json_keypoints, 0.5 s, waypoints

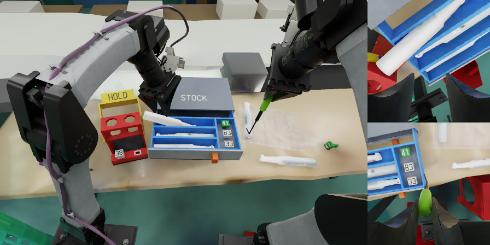R 294 -199 317, 53 0 -85, -11 -99 -7, 17. L 326 81 203, 11 -30 -95, -44 -87 23, 43. Camera -69 -6 628, 64 3 -77, 7 -100 2
{"right": {"points": [230.9, -198.9, 418.9, 296.3, -180.5, 318.3, 292.4, -216.8, 315.7]}, "left": {"points": [313.4, 116.8, 316.4, 312.2, 53.3, 209.8, 339.9, 108.2, 195.5]}}

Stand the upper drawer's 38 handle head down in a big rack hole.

{"right": {"points": [231.2, -198.8, 419.0, 295.6, -188.7, 317.8, 293.4, -208.6, 316.4]}, "left": {"points": [298.2, 107.2, 317.3, 325.0, 57.9, 206.6, 309.7, 118.4, 194.2]}}
